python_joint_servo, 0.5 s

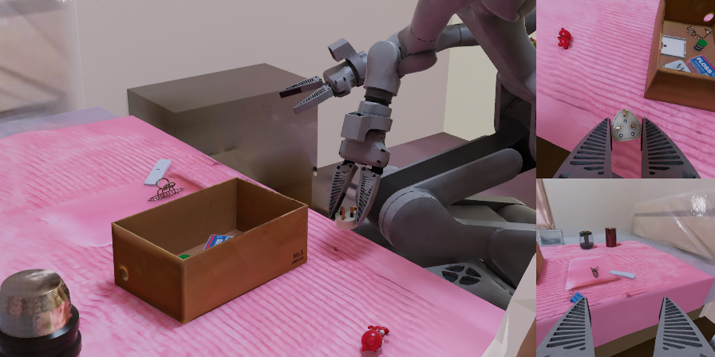R joints -127 3 9 -163 4 -17 5, 341 -272 162, 93 -3 -37, -2 -100 3, 119. L joints -75 44 159 -152 -164 -59 57, 401 286 89, 37 31 -88, 66 -75 1, 51. Camera 1016 1764 833, -27 -88 -38, -96 29 0
right.servo_j([-2.214, 0.060, 0.153, -2.837, 0.072, -0.299, 0.087])
right.gripper.move(0.119)
left.servo_j([-1.311, 0.764, 2.768, -2.660, -2.857, -1.033, 1.001])
left.gripper.move(0.051)

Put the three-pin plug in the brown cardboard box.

left.servo_j([-1.558, 0.840, 2.788, -2.687, -2.921, -0.829, 1.074])
left.gripper.move(0.010)
